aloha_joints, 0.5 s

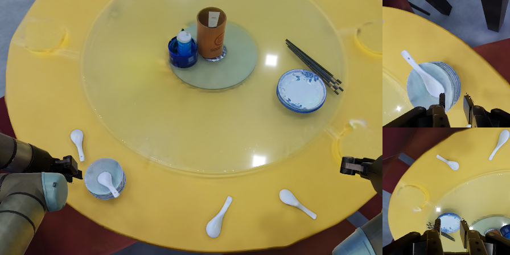R joints 45 -127 111 -96 -69 -41, 380 -302 421, 50 2 -87, -3 100 0, 30. L joints 103 -104 137 -128 -115 -10, 330 347 130, 16 -39 -91, -35 84 -42, 29. Camera 84 -37 1003, 47 10 -88, 21 -98 0
[1.797, -1.817, 2.397, -2.242, -2.008, -0.180, 0.34, 0.794, -2.218, 1.932, -1.678, -1.211, -0.716, 0.35]

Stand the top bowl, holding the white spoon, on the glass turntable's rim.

[1.747, -1.749, 2.460, -2.396, -2.002, -0.233, 0.34, 0.794, -2.218, 1.932, -1.678, -1.211, -0.716, 0.34]
